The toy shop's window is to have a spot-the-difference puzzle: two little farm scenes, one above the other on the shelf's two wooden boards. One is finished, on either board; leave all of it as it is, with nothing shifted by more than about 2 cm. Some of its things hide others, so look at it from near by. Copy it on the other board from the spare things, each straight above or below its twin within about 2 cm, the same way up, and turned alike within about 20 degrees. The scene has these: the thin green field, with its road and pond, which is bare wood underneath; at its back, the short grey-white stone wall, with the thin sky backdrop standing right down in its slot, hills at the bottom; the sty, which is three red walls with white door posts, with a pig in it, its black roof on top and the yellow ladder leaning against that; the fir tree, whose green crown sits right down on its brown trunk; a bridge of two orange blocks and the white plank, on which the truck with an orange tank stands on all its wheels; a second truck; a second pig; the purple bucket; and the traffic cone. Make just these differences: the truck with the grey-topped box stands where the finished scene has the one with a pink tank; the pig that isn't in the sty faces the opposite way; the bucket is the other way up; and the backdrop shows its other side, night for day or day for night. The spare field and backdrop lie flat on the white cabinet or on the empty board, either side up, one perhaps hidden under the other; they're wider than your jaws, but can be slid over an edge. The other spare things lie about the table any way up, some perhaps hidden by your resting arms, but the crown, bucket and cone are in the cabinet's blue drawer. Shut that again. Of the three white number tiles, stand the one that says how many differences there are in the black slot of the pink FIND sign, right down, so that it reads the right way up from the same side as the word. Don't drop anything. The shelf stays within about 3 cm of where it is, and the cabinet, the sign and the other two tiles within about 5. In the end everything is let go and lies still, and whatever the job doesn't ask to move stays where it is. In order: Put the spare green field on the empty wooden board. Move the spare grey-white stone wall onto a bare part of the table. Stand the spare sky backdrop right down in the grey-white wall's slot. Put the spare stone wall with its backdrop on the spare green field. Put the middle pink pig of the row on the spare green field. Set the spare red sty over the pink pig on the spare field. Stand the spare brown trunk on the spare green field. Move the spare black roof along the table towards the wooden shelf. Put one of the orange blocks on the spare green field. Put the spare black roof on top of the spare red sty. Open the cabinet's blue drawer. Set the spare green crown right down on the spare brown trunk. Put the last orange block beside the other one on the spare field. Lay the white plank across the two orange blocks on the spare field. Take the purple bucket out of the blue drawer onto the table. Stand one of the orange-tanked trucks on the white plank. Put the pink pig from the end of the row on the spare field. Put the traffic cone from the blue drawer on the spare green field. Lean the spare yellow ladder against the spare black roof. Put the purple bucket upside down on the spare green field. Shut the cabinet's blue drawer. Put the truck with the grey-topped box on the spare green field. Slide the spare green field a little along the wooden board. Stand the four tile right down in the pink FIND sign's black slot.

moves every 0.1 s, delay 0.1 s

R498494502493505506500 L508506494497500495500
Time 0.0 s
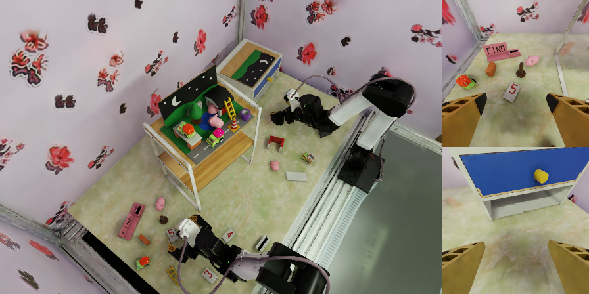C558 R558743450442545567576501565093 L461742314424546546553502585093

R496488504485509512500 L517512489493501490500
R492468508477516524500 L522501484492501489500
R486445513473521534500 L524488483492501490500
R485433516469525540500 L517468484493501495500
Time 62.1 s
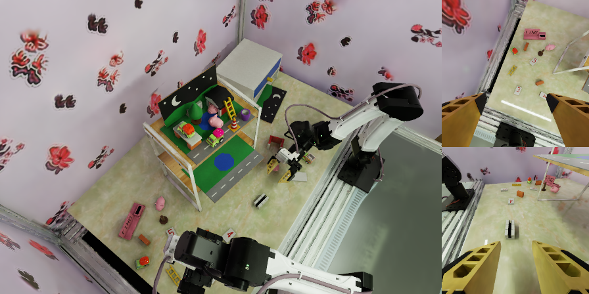C558 R544734365433540438431497573043 L477692283452587513526500597093

R523478560528506509486
R515488570539510508492
R505504577547512502488
R500517584552514495492
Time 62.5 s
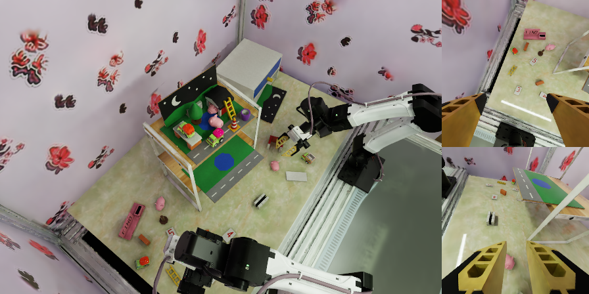C558 R549724386421544456441470575025 L477692283452587513526500597093

R497525585554512487487
R497528587554510481491
R497529585549506475491
R499528583545503470495
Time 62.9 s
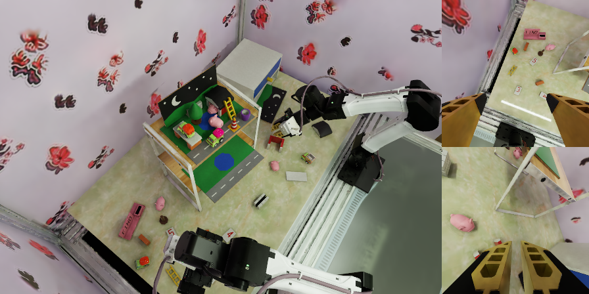C558 R545730410423564492446442561009 L477692283452587513526500597093

R497529574535500466500
R495530564526498464500
R491532551516498467500
R490534541509498470500
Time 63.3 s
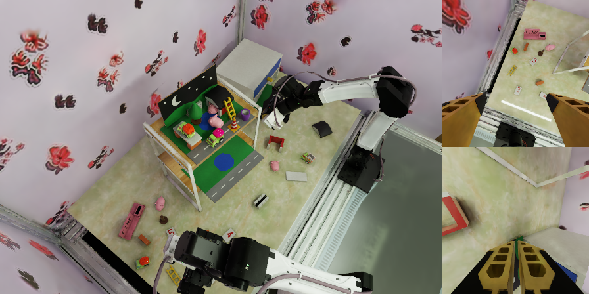C558 R538738432444581515430444543003 L477692283452587513526500597093

R485530529506498480500
R480525522506497489500
R494529509504499493500
R506534500502500493500
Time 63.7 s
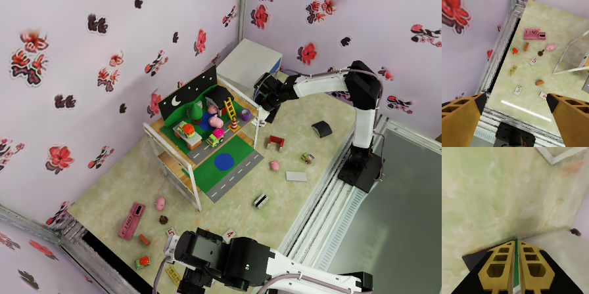C558 R530747441457589518421454540003 L477692283452587513526500597093

R507528498503501495500
R506524499503500496500
R504518501503500497500
R503513501503500498500
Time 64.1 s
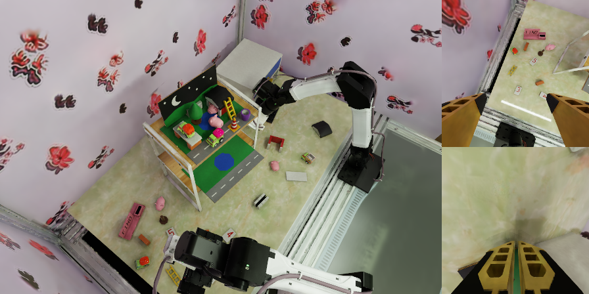C558 R531753442459590518420456540003 L477692283452587513526500597093

R509513499501500496500
R514514498499499494500
R514514498499499494500
R512513496499499494500
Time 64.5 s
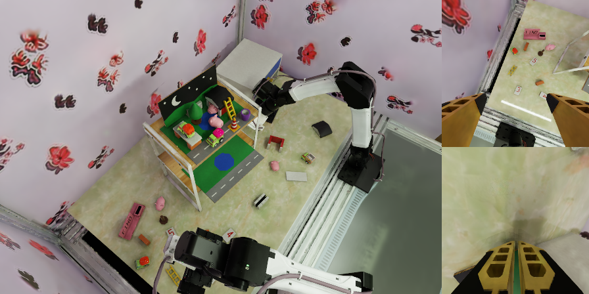C558 R531754442459589518420455540003 L477692283452587513526500597093

R512513496499499494500
R512513496499499494500
R512513496499499494500
R512513496499499494500
R511512497499499495500
R509508498499499496500
R506504499
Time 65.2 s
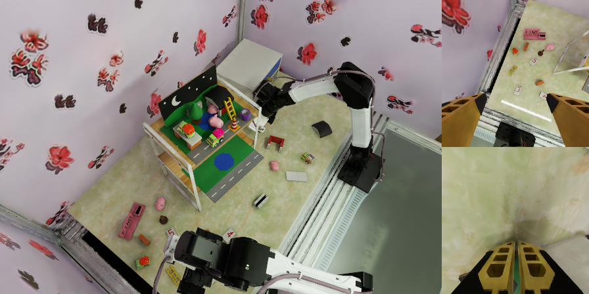C558 R533757441461591517418458539003 L477692283452587513526500597093

R503501501
R503501501
R503501501
R502501501
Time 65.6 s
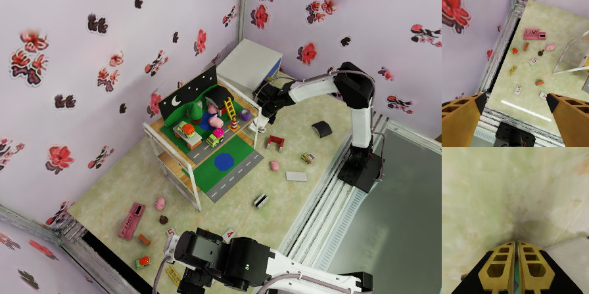C558 R533757441462591517418458538003 L477692283452587513526500597093

R502500501
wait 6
R501497501
R502497502
R503496505500499499500
R505496508
R507495510
R506497509
R505497508
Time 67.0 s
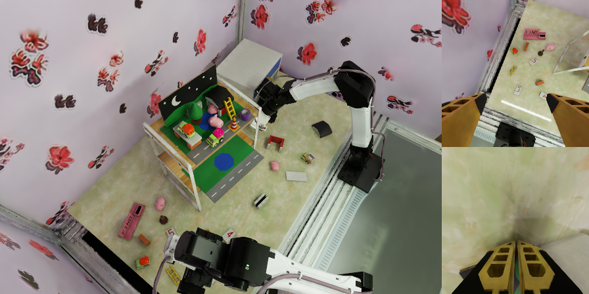C558 R535757444462591517418459539003 L477692283452587513526500597093

R505496508
R506496509
R505495509
R505495509
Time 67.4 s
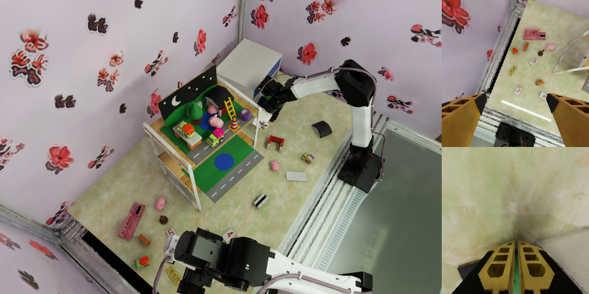C558 R537757447462591516417459539002 L477692283452587513526500597093

R506495509
R506494509
R506495510
R507494511
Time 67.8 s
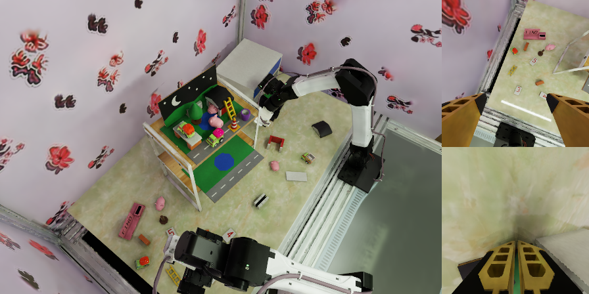C558 R538757448461591514417458538002 L477692283452587513526500597093

R507494510
R507494510
R506494509502502499500
R505494508502502499500
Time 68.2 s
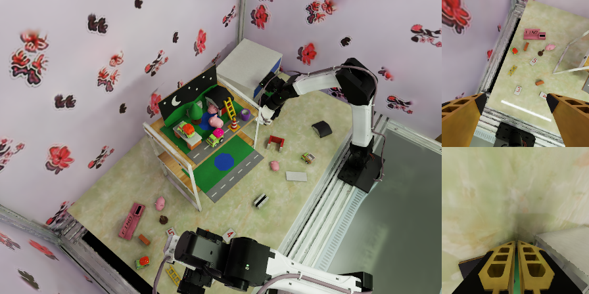C558 R539756450460591514417458538002 L477692283452587513526500597093

R504493507502502498500
R504494506502502498500
R504493506502502498500
R503493506502502499500
R503493505502502499500
R500500500500500500500
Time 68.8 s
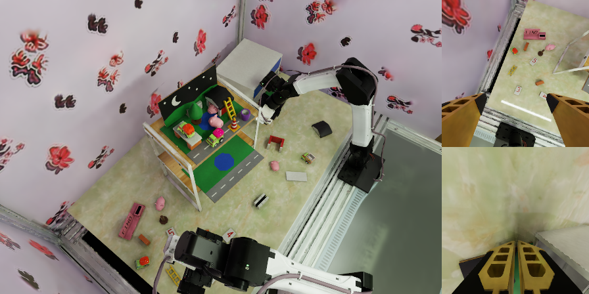C558 R539756450461591514417458538002 L477692283452587513526500597093

R500500500
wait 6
R495487501501501503500
R490474504502502505500
R490468505503501506500
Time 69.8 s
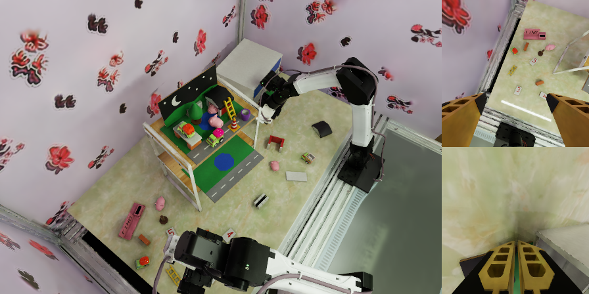C558 R540756451462591515417459538002 L477692283452587513526500597093

R490462505504500507500
R494463512507500512500
R499467520509500517500
R513473528510501518509
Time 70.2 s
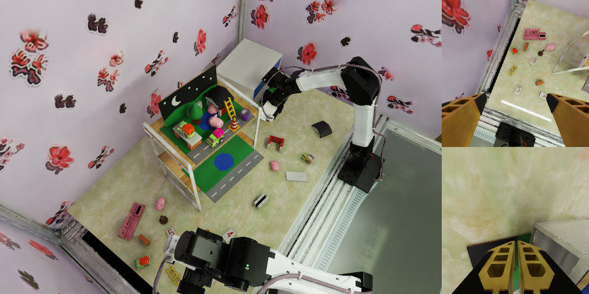C558 R542752453462591517418458540002 L477692283452587513526500597093

R522479531510501519509
R525477530512501520513
R524473529514500522508
R524473523515499520507
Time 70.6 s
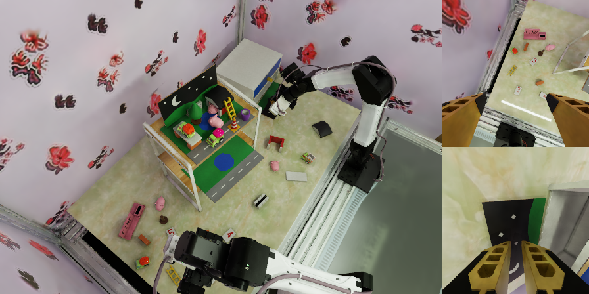C558 R558752462458587525425451545016 L477692283452587513526500597093

R524474520515499519500
R516471516514499516500
R507467514513499514500
R495479507508496511500
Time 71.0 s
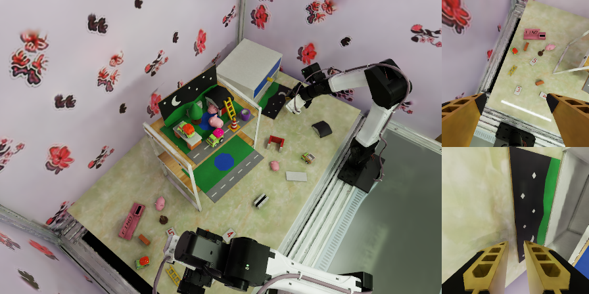C558 R574752466454582534433443547021 L477692283452587513526500597093

R489496499502495507500
R487502496501495506500
R486500496501495506500
R485498498502495506500
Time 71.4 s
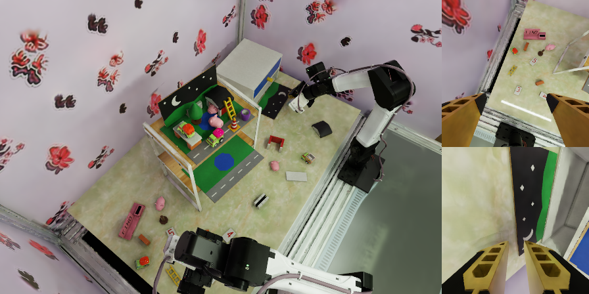C558 R576751467453581535434441547021 L477692283452587513526500597093

R484495500502495507500
R484495500502495507500
R484495500502495507500
R486495501503496506500
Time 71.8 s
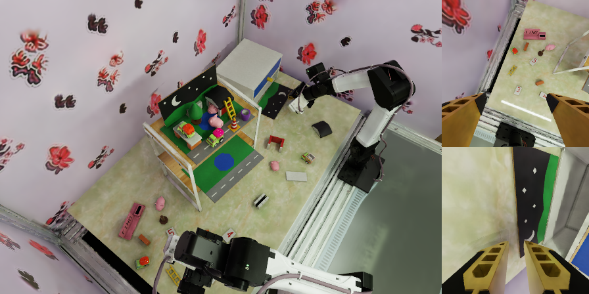C558 R575751466451580534434441546021 L477692283452587513526500597093

R489495501503497504500
R493496502502499503500
R495498501
R497499500
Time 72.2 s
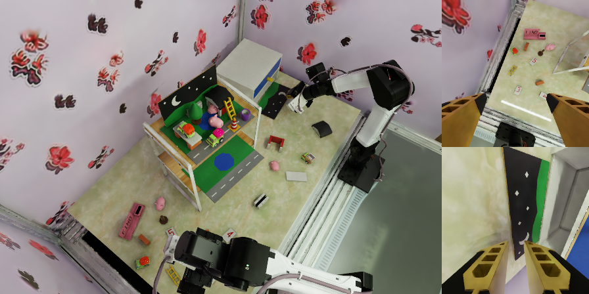C558 R573750467447577535436437543021 L477692283452587513526500597093

hold
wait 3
R499490499
R497480498499502499500
R496472494496504500500
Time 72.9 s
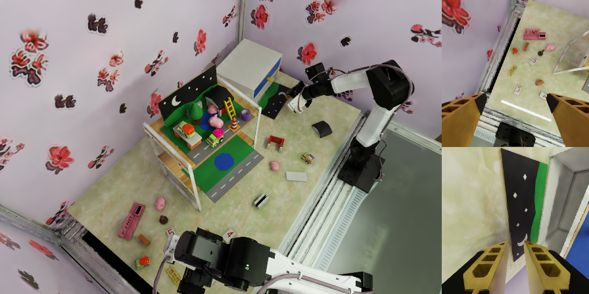C558 R572750466446577534436437543021 L477692283452587513526500597093

R495463494495507502500
R490458482491512505500
R485460468486516507500
R480468449479518506500
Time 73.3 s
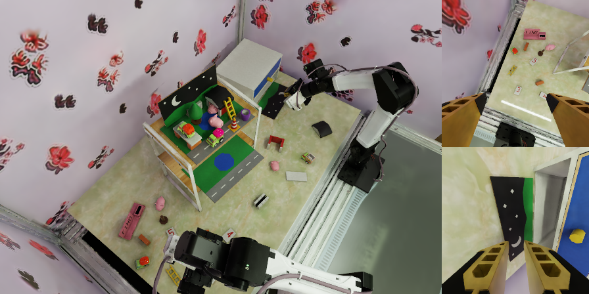C558 R568742462445577531439437549021 L477692283452587513526500597093

R479474441475520504500
R483482436471523500513
R487486434470525497513
R494489433470527493518
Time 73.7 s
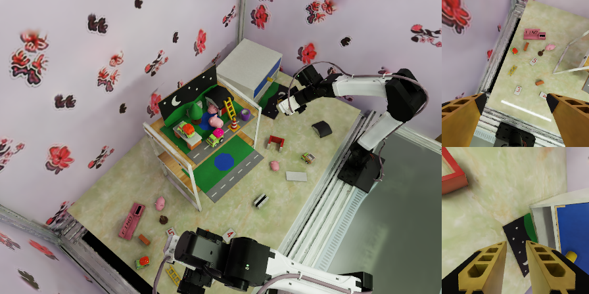C558 R558737441445581517448450569030 L477692283452587513526500597093

R499490432471529491511
R507490432474531488517
R512490433476532485511
R520490435480533482517
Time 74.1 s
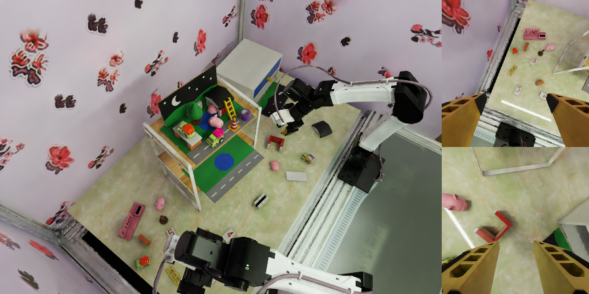C558 R554737416455589501459478588052 L477692283452587513526500597093

R525491438483535480511
R533496440489536477509
R538501443493537474500
R539504450499535474500
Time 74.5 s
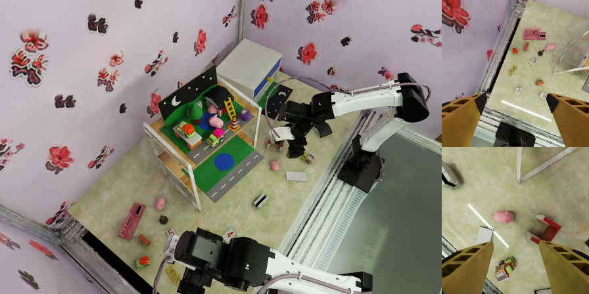C558 R558737391473596492478502598068 L477692283452587513526500597093

R538507456504533474500
R532508471507524479500
R526506482508515485500
R517508498507510491500
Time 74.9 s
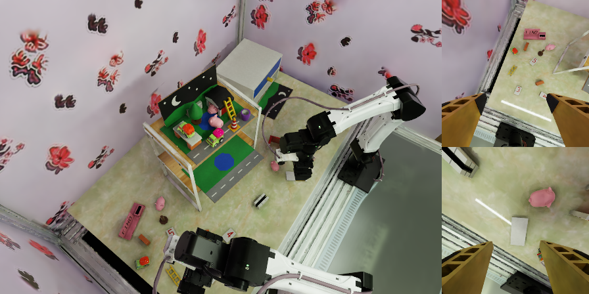C558 R567741372494600494499506600068 L477692283452587513526500597093

R510512507506507495500
R508510511505505497500
R507507511505503498500
R504502510505502499500
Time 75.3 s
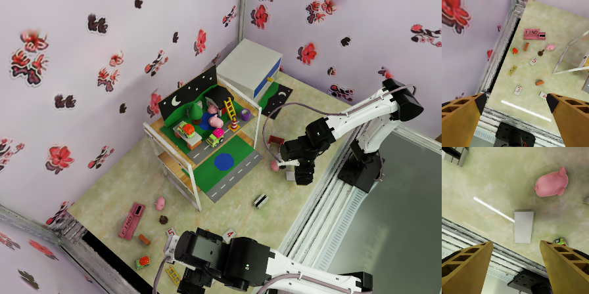C558 R570744371498600495505505600068 L477692283452587513526500597093

R502500510505502499500
R503500510505502499500
R503500510505501499500
R504500509504501499500
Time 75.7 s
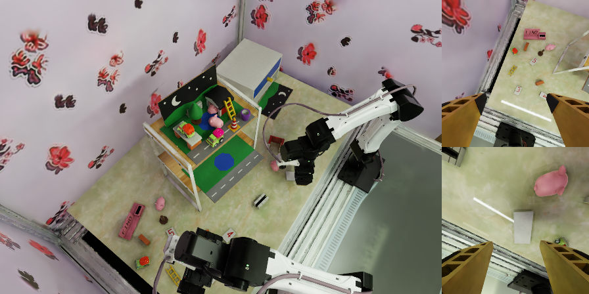C558 R570745371498600496506504600068 L477692283452587513526500597093

R504500507503501498500
R505500505502500498500
R505500504
R504500503
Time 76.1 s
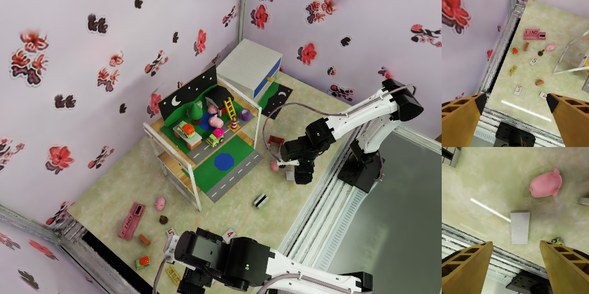C558 R570745372497600498506502600068 L477692283452587513526500597093

R504500502
R503500501
hold
hold
